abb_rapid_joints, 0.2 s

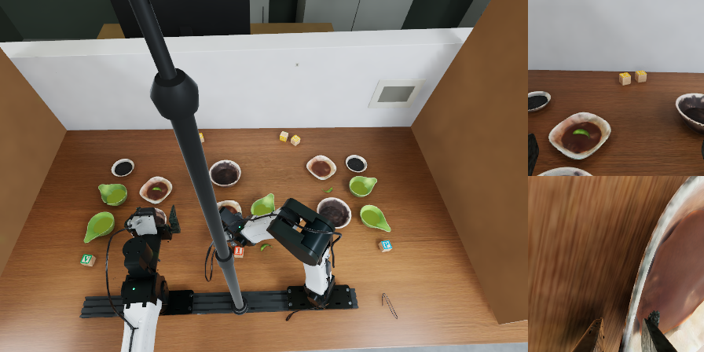R joints 55 105 45 -2 19 -61, 260 30 19, 52 19 -83, 78 30 56, 18. L joints 2 0 1 -5 1 -1, 242 255 191, 100 3 -8, 3 -100 2, 101. Camera -175 -49 995, 55 -4 -83, -4 -100 2
T_ROB_R: MoveAbsJ [55.4,105.2,45.4,-1.7,18.7,-60.7], vmax, fine, tool0;
T_ROB_R: g_MoveTo 18.1;
T_ROB_L: MoveAbsJ [2.4,0.0,1.3,-5.3,1.4,-1.4], vmax, fine, tool0;
T_ROB_L: g_MoveTo 100.8;

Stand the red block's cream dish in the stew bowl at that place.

T_ROB_R: MoveAbsJ [55.2,105.1,45.7,-1.8,18.2,-60.8], vmax, fine, tool0;
T_ROB_R: g_MoveTo 17.8;
